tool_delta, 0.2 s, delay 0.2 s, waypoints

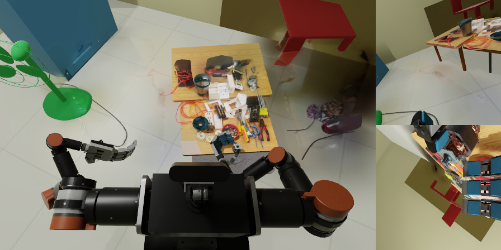R 260 1236 535, 90 -14 41, 42 3 -91, 41, tips -99 -63 138, -103 -117 138, -76 -131 134, -50 -149 132. L -470 1143 528, -2 35 94, 100 1 2, 145, tips -104 35 147, -157 205 127, -127 222 126, -95 235 127. Camera 1303, -2 87 49, 100 2 0

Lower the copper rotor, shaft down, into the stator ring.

R505503493500500500503i500500500m500500500r500500500 L500500500500500500499t500500500r500500500
